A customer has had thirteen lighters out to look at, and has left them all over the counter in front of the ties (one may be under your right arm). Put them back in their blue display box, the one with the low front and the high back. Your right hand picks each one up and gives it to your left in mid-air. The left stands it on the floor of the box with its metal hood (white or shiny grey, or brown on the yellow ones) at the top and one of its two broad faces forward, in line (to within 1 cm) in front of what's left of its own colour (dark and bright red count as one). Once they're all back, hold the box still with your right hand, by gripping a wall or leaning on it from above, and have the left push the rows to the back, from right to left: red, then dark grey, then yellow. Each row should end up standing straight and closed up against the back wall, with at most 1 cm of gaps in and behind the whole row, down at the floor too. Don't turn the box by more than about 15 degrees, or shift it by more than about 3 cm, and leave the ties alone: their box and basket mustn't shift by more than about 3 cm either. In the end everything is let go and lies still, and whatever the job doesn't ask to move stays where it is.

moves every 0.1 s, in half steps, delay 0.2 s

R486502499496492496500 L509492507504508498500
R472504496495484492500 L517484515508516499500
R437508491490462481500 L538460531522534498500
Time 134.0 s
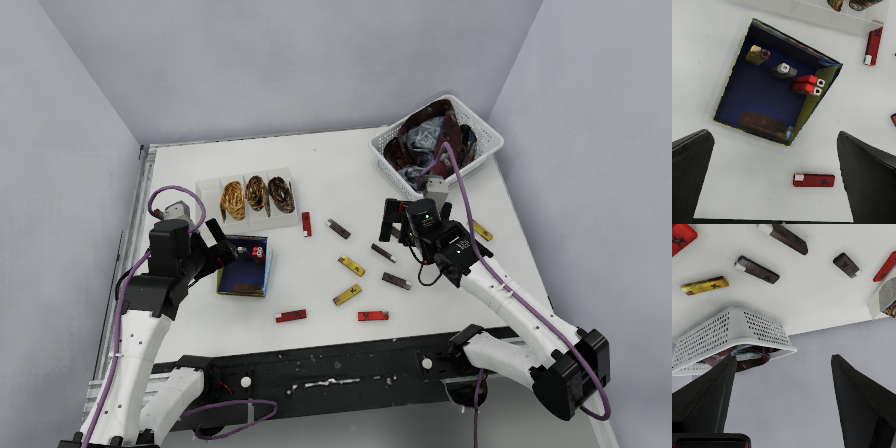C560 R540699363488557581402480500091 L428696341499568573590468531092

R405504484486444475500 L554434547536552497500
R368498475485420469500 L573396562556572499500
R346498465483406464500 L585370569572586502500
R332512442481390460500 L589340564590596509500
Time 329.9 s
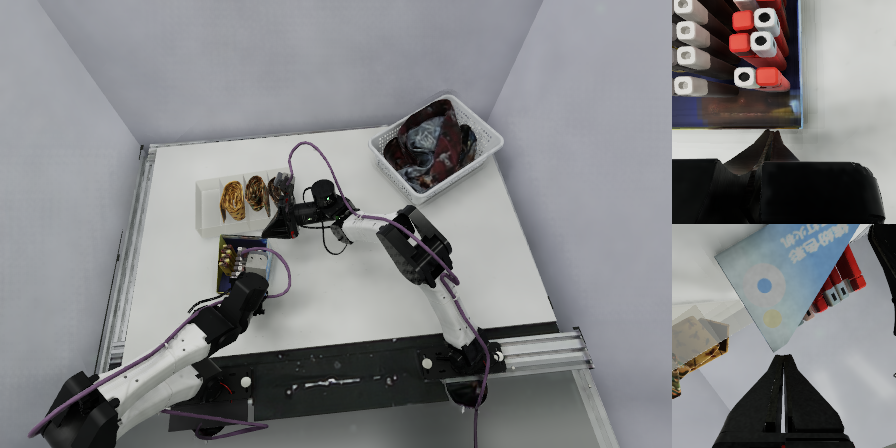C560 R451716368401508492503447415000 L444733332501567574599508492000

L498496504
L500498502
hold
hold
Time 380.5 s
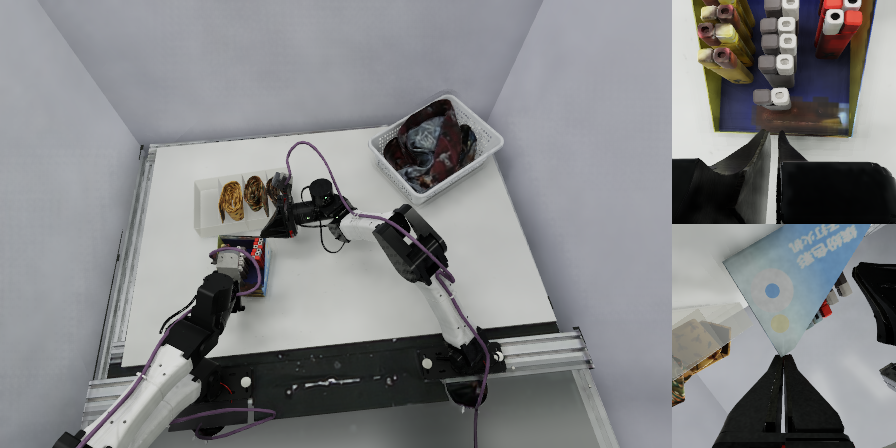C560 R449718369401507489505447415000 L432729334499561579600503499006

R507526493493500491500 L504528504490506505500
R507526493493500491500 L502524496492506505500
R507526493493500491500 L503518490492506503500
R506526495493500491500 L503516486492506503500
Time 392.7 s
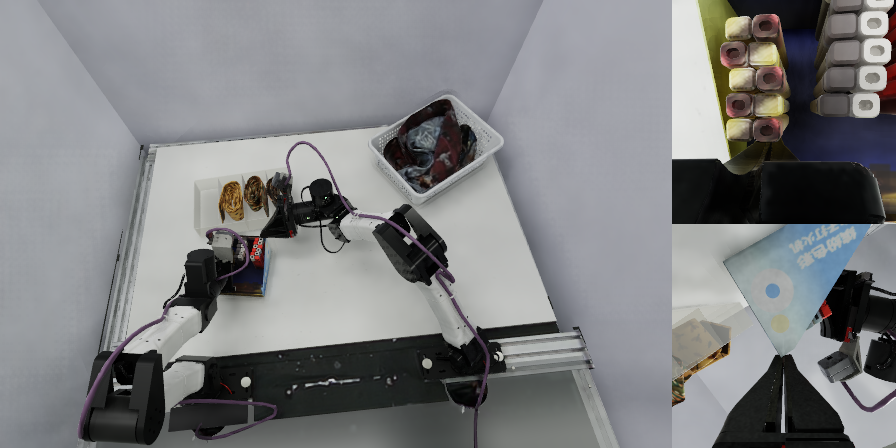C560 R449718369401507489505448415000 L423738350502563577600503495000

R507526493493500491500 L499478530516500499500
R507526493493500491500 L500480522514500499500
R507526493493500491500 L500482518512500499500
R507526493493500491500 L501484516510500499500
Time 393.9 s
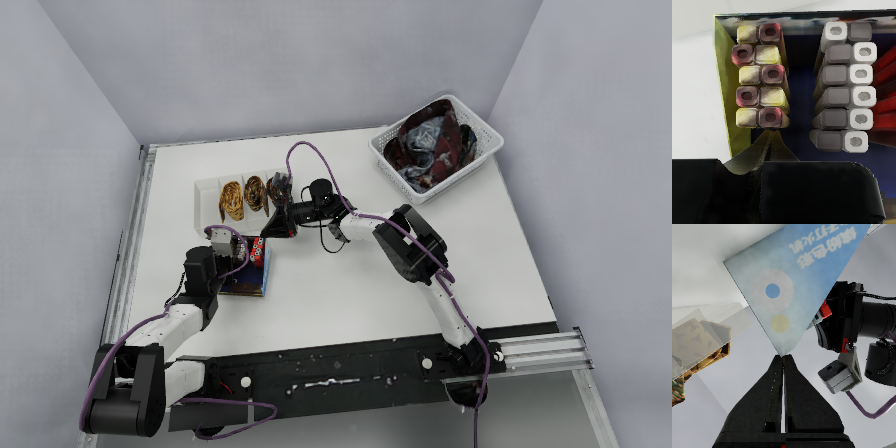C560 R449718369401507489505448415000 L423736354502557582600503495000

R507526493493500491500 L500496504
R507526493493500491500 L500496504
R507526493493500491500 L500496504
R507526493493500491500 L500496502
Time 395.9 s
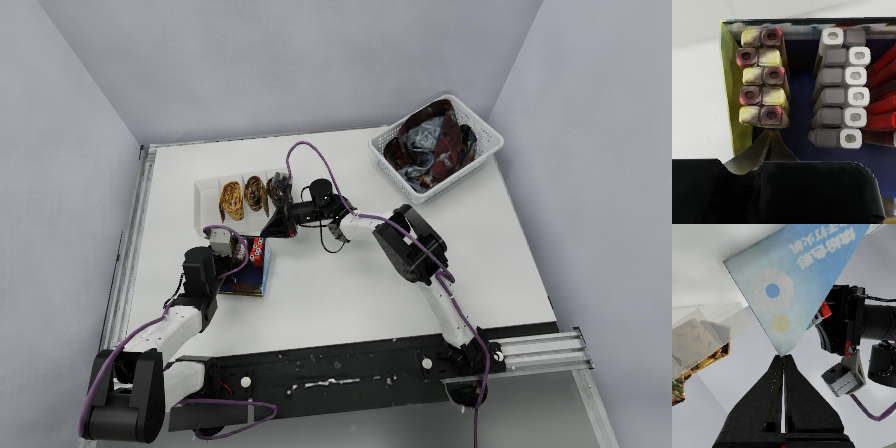C560 R449718369401507489505448415000 L423731353502554584600504495000

R507498493496500496500 L491472413476496500500
R507484493498500498500 L483474414472496500500
R507466493502500500500 L462464423470492499540
R507450493504500502500 L443454433470488499540
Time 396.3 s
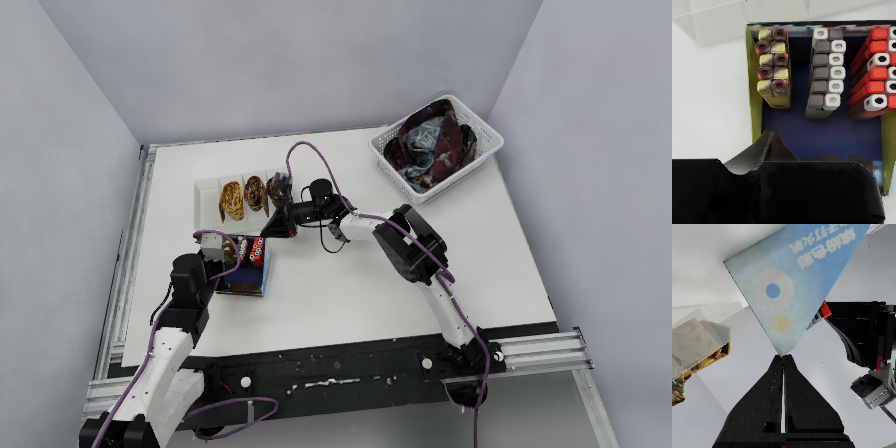C560 R449718369401507489505448415000 L423719345502550586600504495000

R510434495506500504500 L439444437472488500540
R512420497509500509500 L449448436472492498522
R533412511509506509500 L477476442472500496519
R554402527511510511500 L496500450474504494510
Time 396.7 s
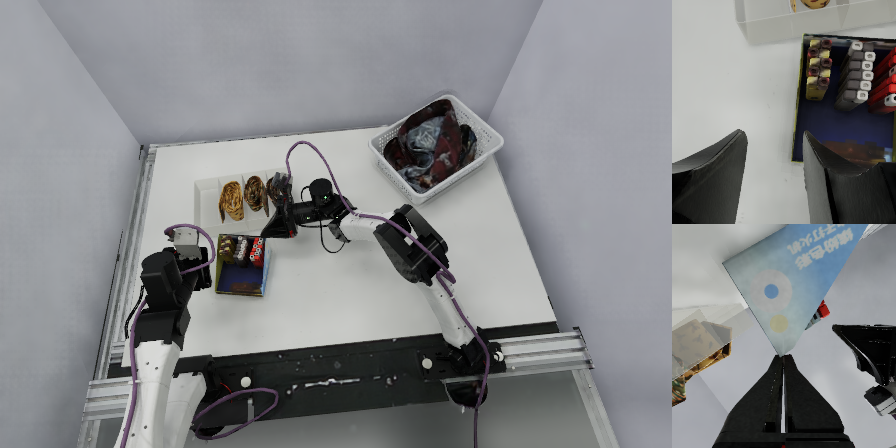C560 R450718369401509490504446416000 L412704340492551586600505506050

R579400543511518511500 L511526461474508494500
R597396562513524511500 L513532467477508492500
R603396567515526513540 L510524475482504495500
R597394560517524513540 L508518479486502495500
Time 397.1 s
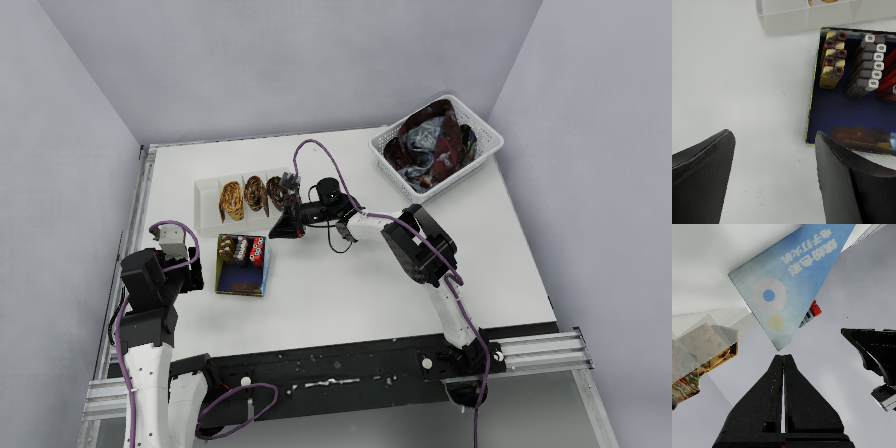C560 R459718371401513495496443418000 L410702337493555583600505505060

R575396542521518514540 L507516483486502495500
R558400531521514514523 L507514483488502495500
R531406519521508514518 L507514485488502495500
R515410511521504516509 L505512488490502495500
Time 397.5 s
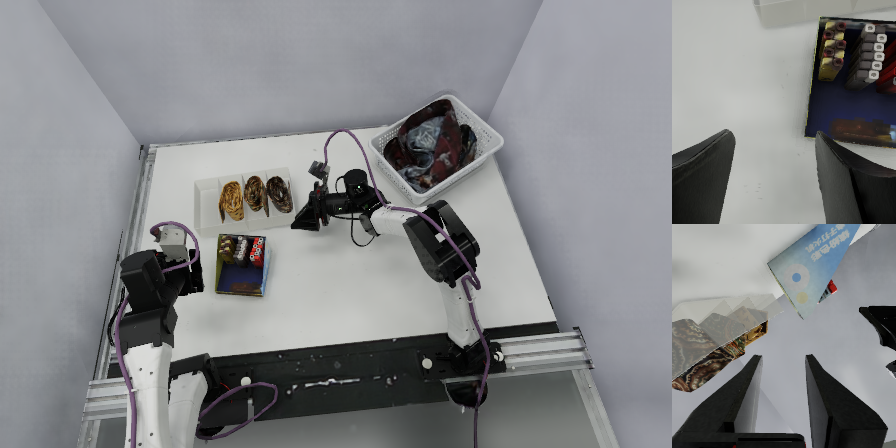C560 R473716378401514507486442420050 L410703336494557582600505505060

R507414511521502516500 L503510492492500497500
R505414510521502516500 L500506496
R505412512523502516500
R505412512523502516500
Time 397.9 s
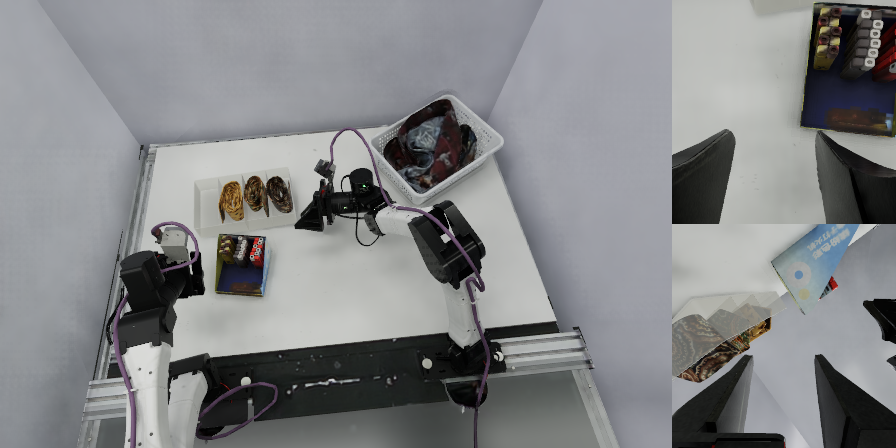C560 R474716378401515507485441420059 L411704334495561579600503504060

R505414510521502516500
R503426510519500514500 L498498502
R500452504513500509500
R498482502506498504500
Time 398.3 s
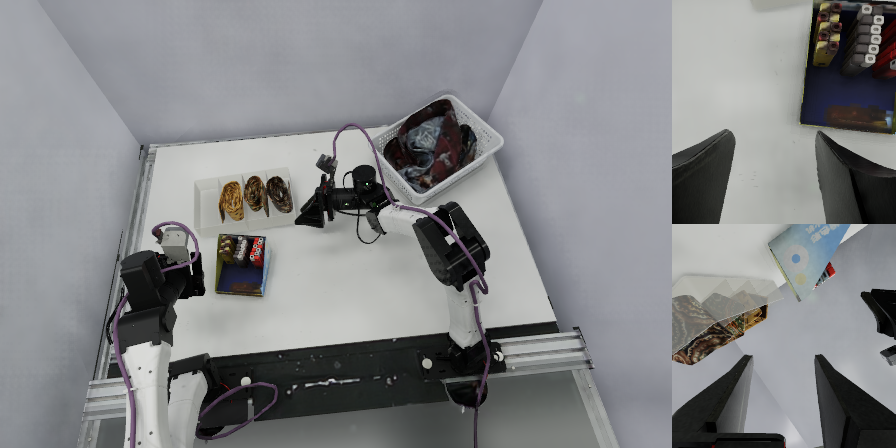C560 R475707379401509509487447416059 L411704334495561579600503504060

R496504500
R496508498
R498510500
R498510500
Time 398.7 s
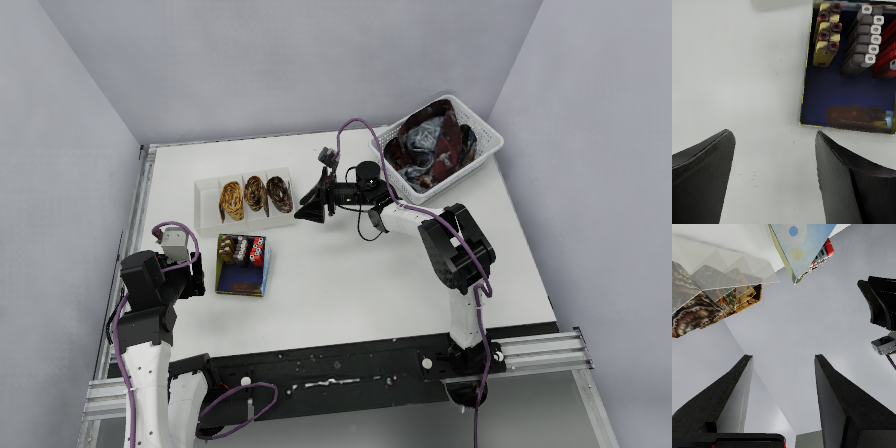C560 R475703380401506510489450414059 L411704334495561579600503504060

R498510500
R498510502
R498510502
R498510502
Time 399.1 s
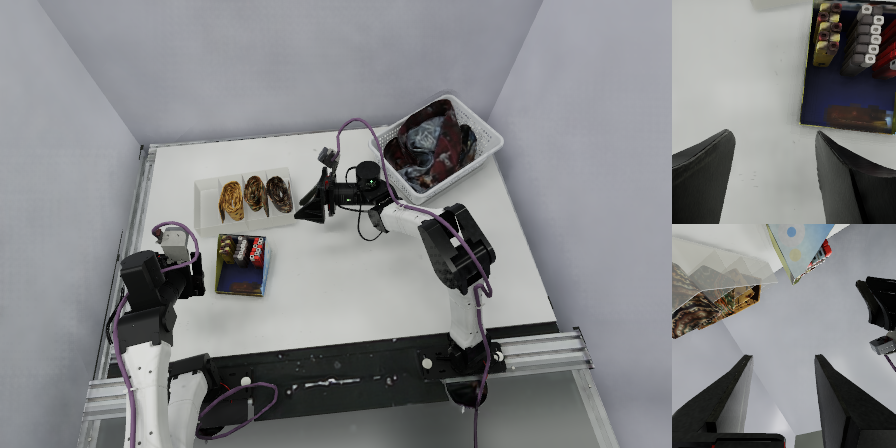C560 R475703379401506509489450414059 L411704334495561579600503504060

R498508502
R498504502
hold
hold
hold
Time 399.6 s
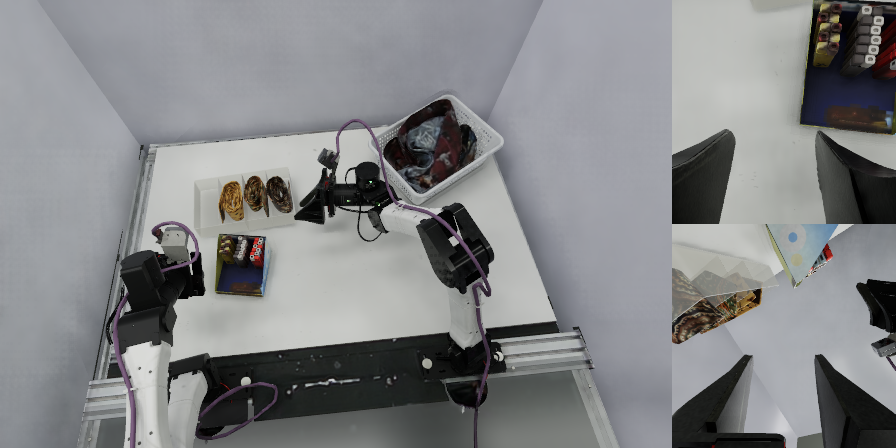C560 R475705379401507509489449415059 L411704334495561579600503504060

hold
hold
hold
hold
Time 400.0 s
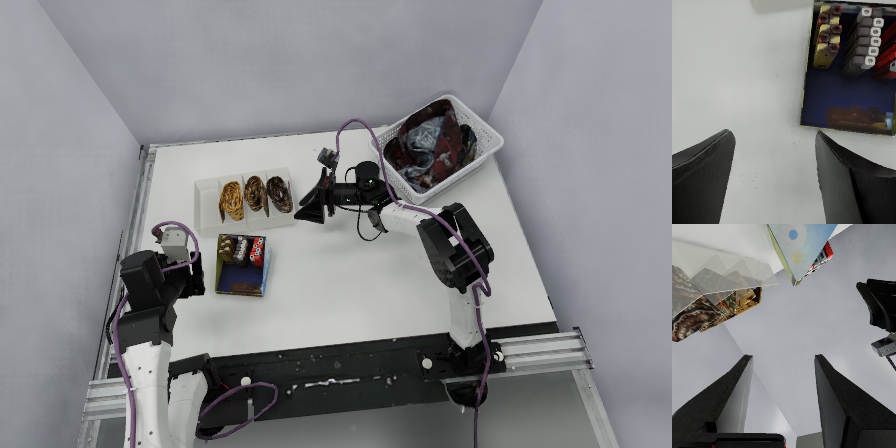C560 R475704380401506509489449414059 L411704334495561579600503504060

hold
hold
hold
hold
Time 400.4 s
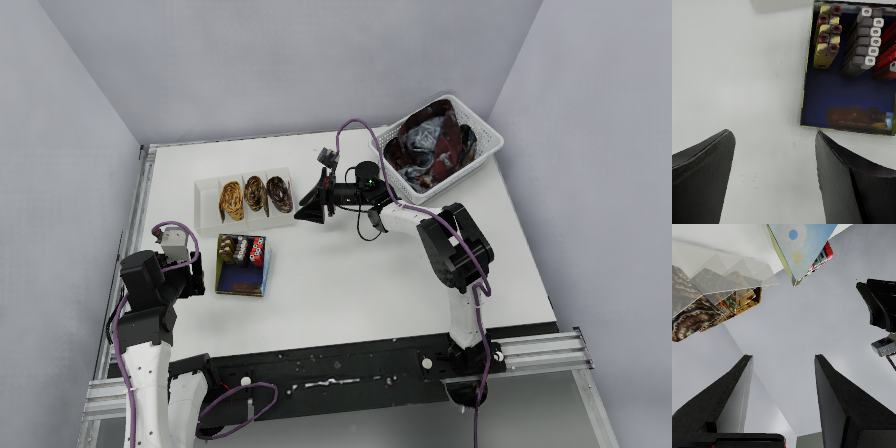C560 R475704380401507509489449415059 L411704334495561579600503504060

hold
hold
hold
hold
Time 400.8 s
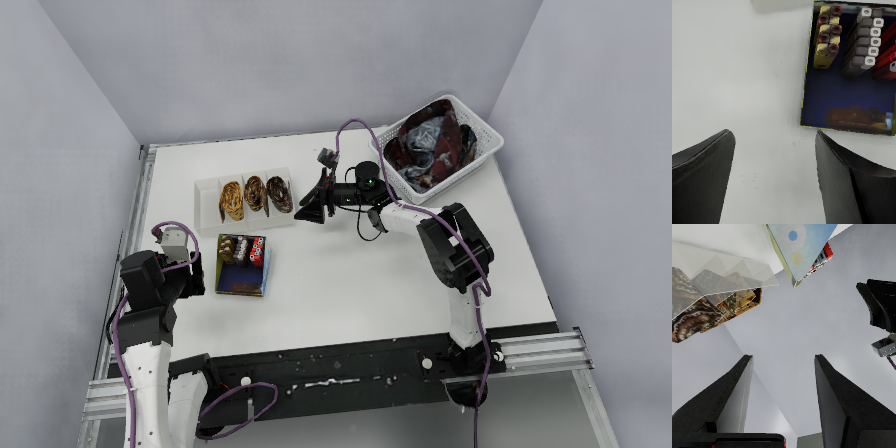C560 R475704380401507509489449415059 L411704334495561579600503504060

hold
hold
hold
hold
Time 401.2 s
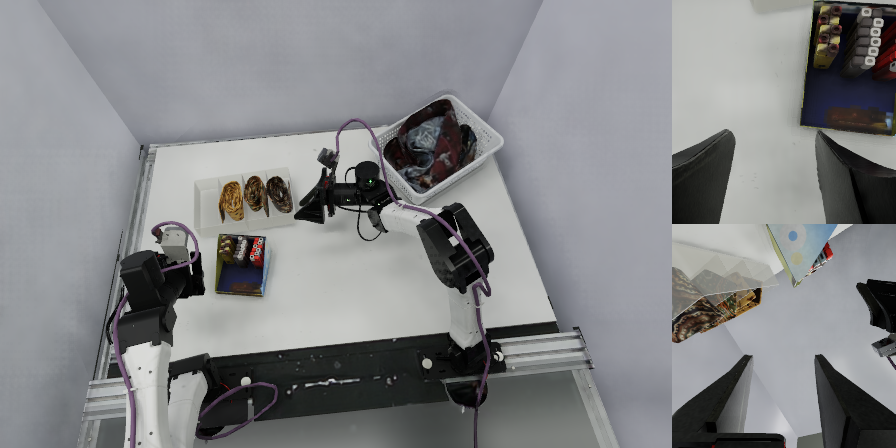C560 R475704380401507509489449415059 L411704334495561579600503504060

done
